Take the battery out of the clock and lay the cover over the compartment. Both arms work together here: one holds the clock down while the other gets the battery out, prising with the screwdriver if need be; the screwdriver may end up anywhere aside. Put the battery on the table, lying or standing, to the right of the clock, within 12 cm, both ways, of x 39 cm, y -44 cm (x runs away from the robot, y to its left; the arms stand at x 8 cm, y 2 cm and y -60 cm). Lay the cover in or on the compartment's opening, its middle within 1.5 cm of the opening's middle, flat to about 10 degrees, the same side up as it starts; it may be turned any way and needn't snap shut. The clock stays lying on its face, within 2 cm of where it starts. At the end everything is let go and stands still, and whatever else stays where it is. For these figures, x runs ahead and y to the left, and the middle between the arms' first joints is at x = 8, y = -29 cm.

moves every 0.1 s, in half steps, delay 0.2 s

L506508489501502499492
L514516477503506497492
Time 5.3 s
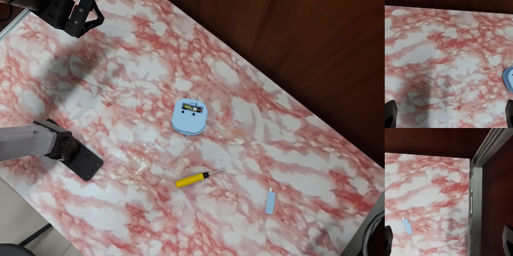C580 R593612218534584543578501438098 L451615326530589534581495442098

L531530445509512495488
L545538418515518489492
L554554390518524487488
L557566379516524485491
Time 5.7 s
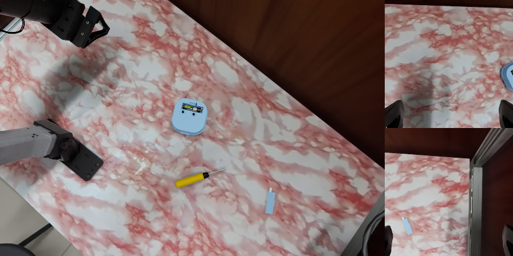C580 R593612218534584543578501438098 L454621321533589533577495437085

L561576374513522485488
L560580379513518485492
L557580385513514485488
L556580392513510482491
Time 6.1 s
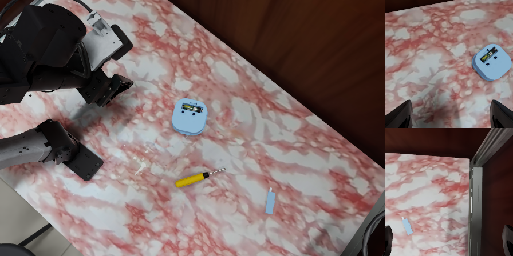C580 R593612218534584543578501438098 L466633297548582531559495420069

L557578396512508481488
L557576399514506479492
L556576405512506481500
L555582412512504484500
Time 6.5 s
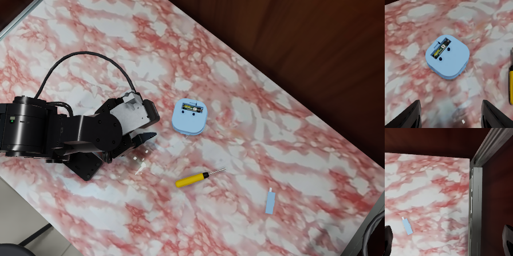C580 R593612218534584543578501438098 L477647276560576525543496410055

L546588426510502488500
L538592432509502492500
L531580448506500495500
L524576459506500497500
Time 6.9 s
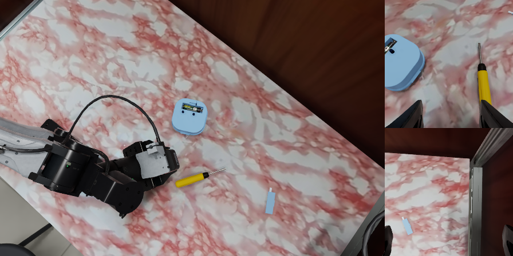C580 R593612218534584543578501438098 L488665255570568521532496405051

L515552475
L509534483
L506512495
L504502499
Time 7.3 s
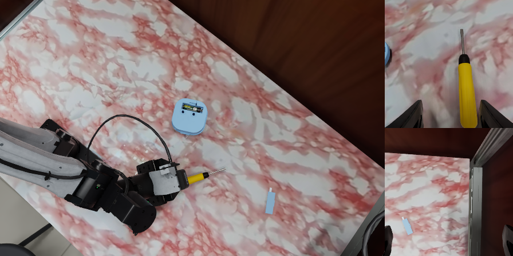C580 R593612218534584543578501438098 L492677247571568520529498404051

L504496502
L503496500
L503496500
L503496500
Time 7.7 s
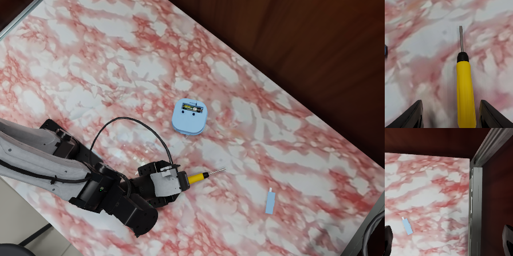C580 R593612218534584543578501438098 L493679247571567521530498405051

L501496501
hold
hold
hold
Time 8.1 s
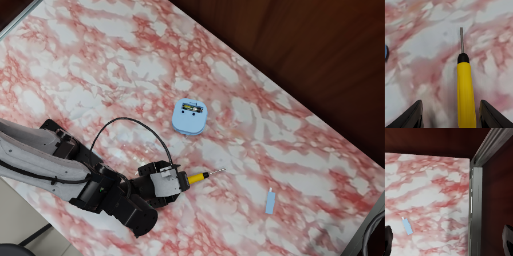C580 R593612218534584543578501438098 L493678247571567522531499405051

hold
L507502499500502497500
L511506498500500494500
L524520500505500490500
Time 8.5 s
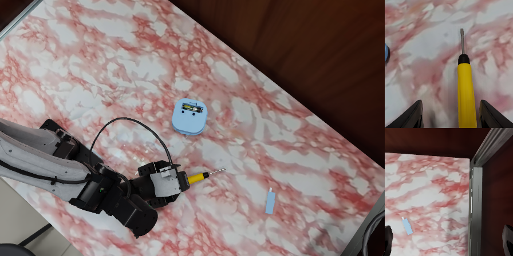C580 R593612218534584543578501438098 L493678247571566523531499405051

L532530503511498485500
L541538506515498484500
L541544512521498484500
L535544514520498487500
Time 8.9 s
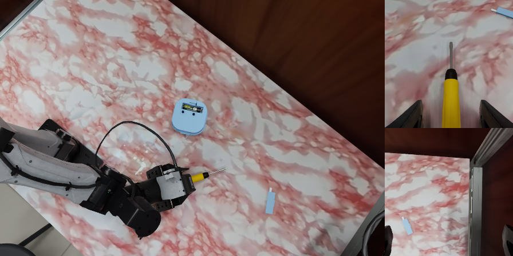C580 R593612218534584543578501438098 L500680244579557521531492405051

L526546520522498491500
L516540521519498497500
L509536522515498502500
L506526519511498503500
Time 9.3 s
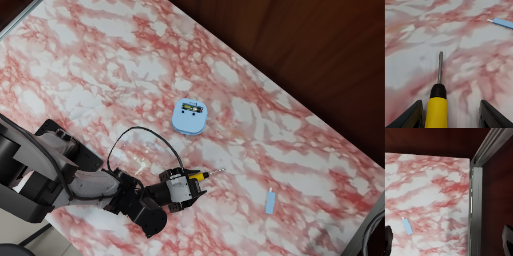C580 R593612218534584543578501438098 L506686244586546524531492405051

L504526516510500505500
L501524513507500507500
L498524510507502510500
L498524510504502510460
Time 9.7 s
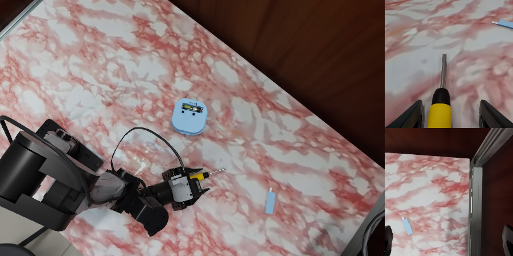C580 R593612218534584543578501438098 L508687245587541527532495405051

L498524510504502510460
L497524506504504510471
L497522500502506509482
L497522500501504510482
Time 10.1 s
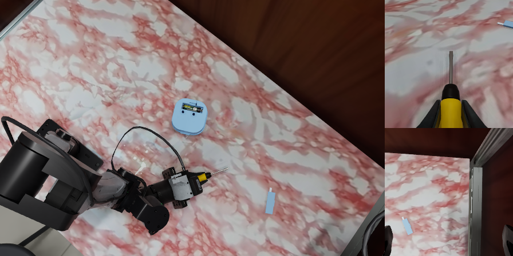C580 R593612218534584543578501438098 L508687246586541529534496406018

L497522500501504510482
L499520499500504508490
L497520500500504508490
L497520500500504508490
L499520499500504508490
L497520500500504508490
L499520499500504508490
L497520500500504508490
L499520499500504508490
L499520499500504508490
L497520500500504508490
L497520500500504508490
L499520499500504508490
L497520500500504508490
L499520499500504508518
L497520500500504508518
L497520500500504508514
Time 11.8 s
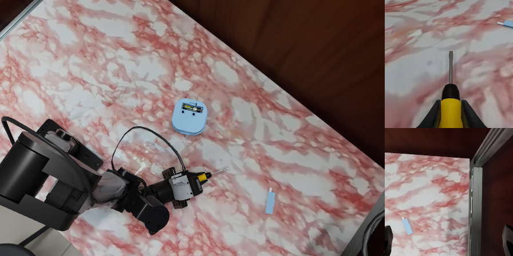C580 R593612218534584543578501438098 L508688246586541529534496406018

L494520503501504507500
L496520504501502507500
L493520504502502509500
L493520504501502507500
